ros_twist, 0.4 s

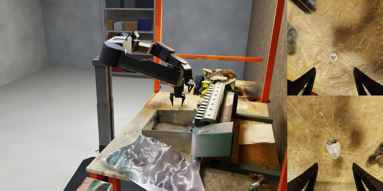R 488 126 71, -1 -9 -100, 100 -8 0, 61. L 538 321 102, -1 0 -100, -86 -52 1, 68. Base. Camera 532 -1683 797, -15 93 -34, 99 16 0

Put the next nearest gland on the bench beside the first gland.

right_twist: {linear: {x: 0.001, y: -0.088, z: 0.201}, angular: {x: -0.01, y: -0.01, z: -0.09}}
right_gripper: {position: 0.058}
left_twist: {linear: {x: 0.000, y: 0.000, z: 0.000}, angular: {x: 0.00, y: 0.00, z: 0.00}}
left_gripper: {position: 0.070}
cmd_vel: {linear: {x: 0.000, y: 0.000}, angular: {z: 0.000}}
